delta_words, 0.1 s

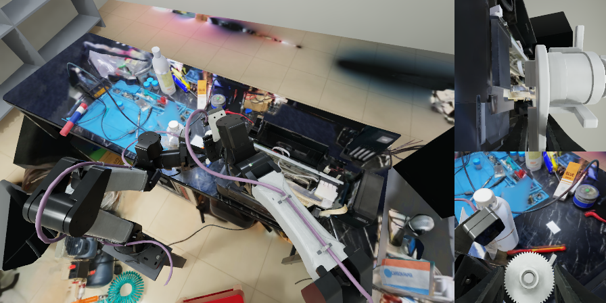R -46 551 366, -44 55 72, 87 5 49, 37. L -63 627 342, 98 11 18, 14 -98 -14, 11. Camera 783, 0 87 49, 100 0 0

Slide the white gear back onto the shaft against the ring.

R right 2 down 10 tipnear 2 tipright 1 close 7 L right 1 down 1 near 2 cw 1 close 11
